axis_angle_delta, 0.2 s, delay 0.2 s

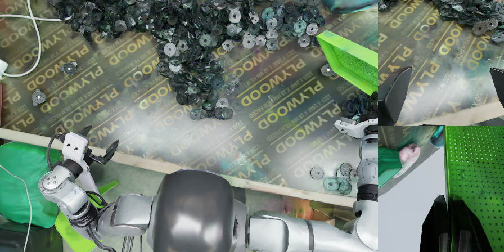R 341 -424 197, 91 -21 -37, 39 73 56, 3. L 154 282 190, 75 -31 -59, -34 -94 5, 82. Camera 144 13 851, 10 6 -99, 12 -99 -5

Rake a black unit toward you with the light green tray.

right position: -0.9 0.2 1.5; rotation: -0.96 -0.25 0.15 29.7; gripper: 0.0
